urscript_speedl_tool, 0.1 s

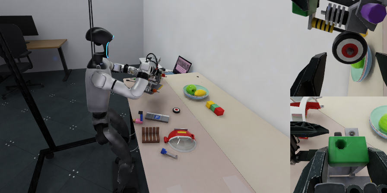R 87 376 906, 48 48 74, 83 2 -55, 40. L 83 438 967, 82 1 -57, -13 98 -18, 61. Camera 587, 0 53 85, 100 0 0

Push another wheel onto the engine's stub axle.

speedl(in_tool([0.000, 0.000, 0.000, 0.00, 0.00, 0.00]), a=5) # right
rq_move(255) # right
speedl(in_tool([0.002, -0.004, 0.003, 0.00, -0.03, -0.02]), a=5) # left
rq_move(57) # left
